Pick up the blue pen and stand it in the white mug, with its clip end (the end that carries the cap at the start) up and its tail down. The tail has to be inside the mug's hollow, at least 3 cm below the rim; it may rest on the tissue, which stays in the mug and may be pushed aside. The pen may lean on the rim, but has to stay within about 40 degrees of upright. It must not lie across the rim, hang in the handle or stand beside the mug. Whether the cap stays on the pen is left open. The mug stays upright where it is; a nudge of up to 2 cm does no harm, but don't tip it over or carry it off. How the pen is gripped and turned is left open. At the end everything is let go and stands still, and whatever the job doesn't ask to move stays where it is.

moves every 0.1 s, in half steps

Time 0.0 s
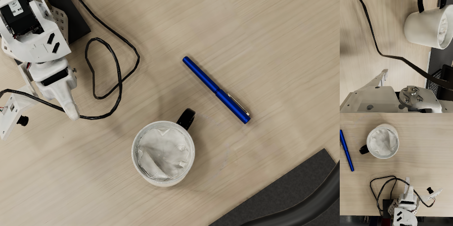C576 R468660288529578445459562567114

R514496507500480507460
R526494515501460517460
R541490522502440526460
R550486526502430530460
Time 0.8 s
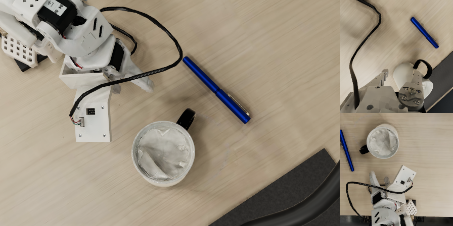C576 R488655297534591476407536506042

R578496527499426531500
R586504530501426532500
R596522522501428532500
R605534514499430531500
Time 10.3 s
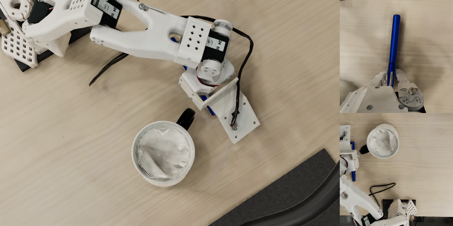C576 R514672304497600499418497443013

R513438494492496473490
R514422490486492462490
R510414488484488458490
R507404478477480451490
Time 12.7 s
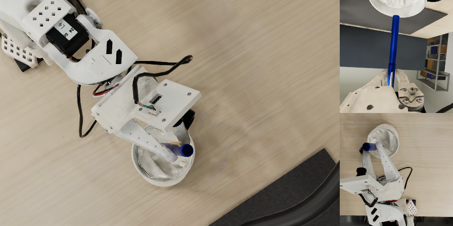C576 R504625272568529433433490427013

hold
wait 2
R506522499
R511548498502498501490
R509570497504498505490
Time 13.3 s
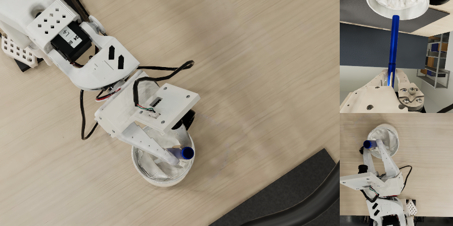C576 R505629271569526432432490427013

R508576498504498505490
R503570502504498505490
R501562506
R501552506
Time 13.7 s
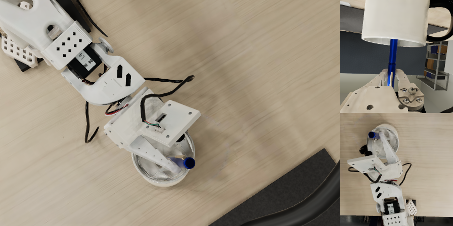C576 R506641271569526433433490427013

R500546507
R500532507
R498528506
R499518504
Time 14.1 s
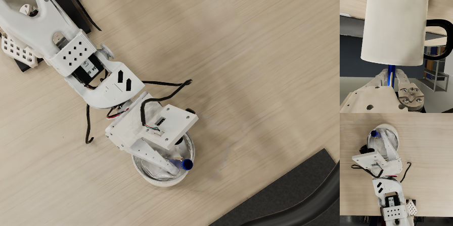C576 R505646271569527433433490427013

R501512506
R504508505
R502508504
R502506504
R502506504
R501508503
R502504501
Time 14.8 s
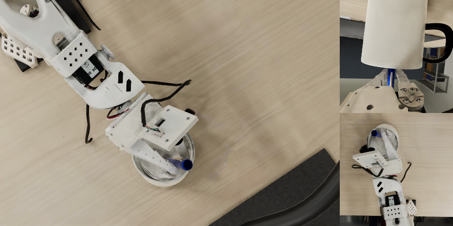C576 R505647271569528433433490427013

hold
hold
hold
R500500500500500500528
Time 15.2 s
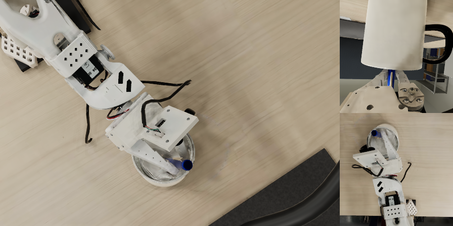C576 R505647271569528433433490427015

R499498502500500500528
R486486515500500500522
R475474527502500501506
R461464537506500506500
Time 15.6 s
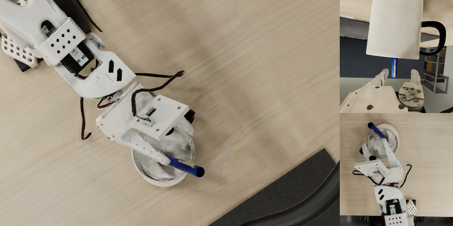C576 R501644275568531434433490426039

R454458544509500508500
R460468539507500507500
R469478532504500505500
R483490518
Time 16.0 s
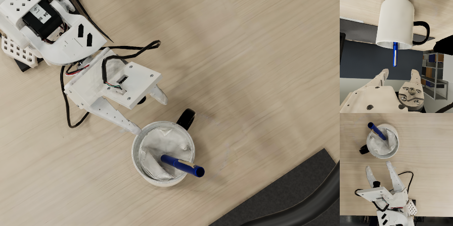C576 R494638282567538435434490426039

R495494504
hold
hold
hold
hold
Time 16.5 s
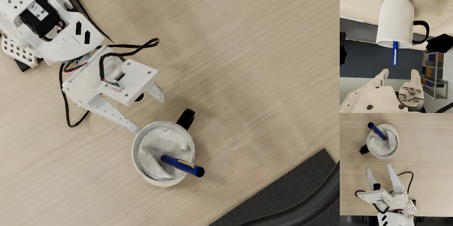C576 R493638283567537435434490426039

hold
hold
hold
hold
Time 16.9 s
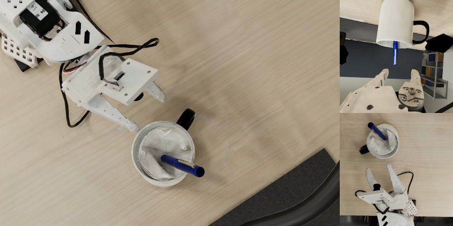C576 R493638283567537435434490426039

hold
hold
hold
hold
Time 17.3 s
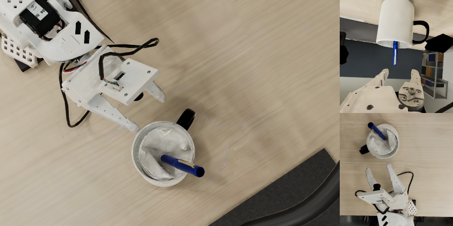C576 R493638283567537435434490426039

done
